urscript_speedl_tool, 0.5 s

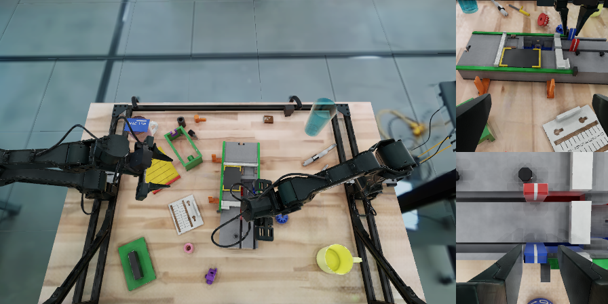R 90 864 172, -29 96 1, 5 0 100, 27. L -188 741 272, 84 53 1, 2 0 -100, 80. Camera 937, -1 91 42, 100 1 0

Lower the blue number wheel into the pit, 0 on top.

speedl(in_tool([-0.001, 0.001, -0.071, 0.01, -0.01, 0.00]), a=5) # right
rq_move(5) # right
speedl(in_tool([0.000, 0.000, 0.000, 0.00, 0.00, 0.00]), a=5) # left
rq_move(0) # left
